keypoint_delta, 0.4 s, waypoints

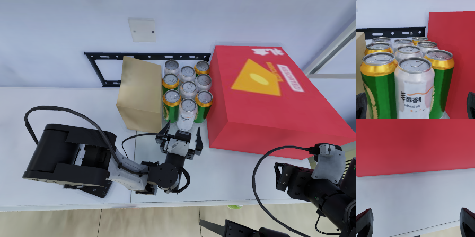R 332 462 89, 11 78 61, 98 1 -18, 85. L 48 526 231, 24 -2 97, 97 -5 -24, 95. Camera 693, 5 89 45, 100 -6 0

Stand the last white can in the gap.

R500500500496500501505501500 L504498490503509501494493501
